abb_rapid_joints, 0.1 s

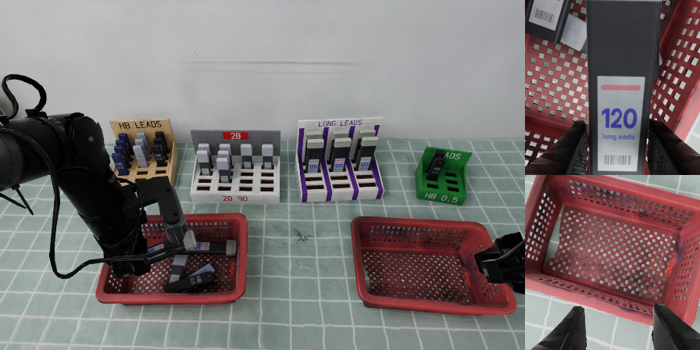R joints 14 53 -41 -2 53 3, 220 -239 196, 46 10 -88, 22 -98 0, 35. L joints -9 99 -61 -11 59 65, 287 215 93, -5 -11 -99, -93 -36 9, 31. Camera 18 26 553, 68 1 -73, 0 -100 -2
T_ROB_R: MoveAbsJ [13.9,53.2,-41.0,-1.8,52.6,3.1], vmax, fine, tool0;
T_ROB_R: g_MoveTo 35.1;
T_ROB_L: MoveAbsJ [-8.7,98.9,-61.5,-11.2,59.2,64.8], vmax, fine, tool0;
T_ROB_L: g_MoveTo 30.7;

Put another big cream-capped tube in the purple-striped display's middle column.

T_ROB_R: g_MoveTo 36.2;
T_ROB_L: MoveAbsJ [-8.4,98.4,-61.9,-11.0,59.3,64.2], vmax, fine, tool0;
T_ROB_L: g_MoveTo 11.2;
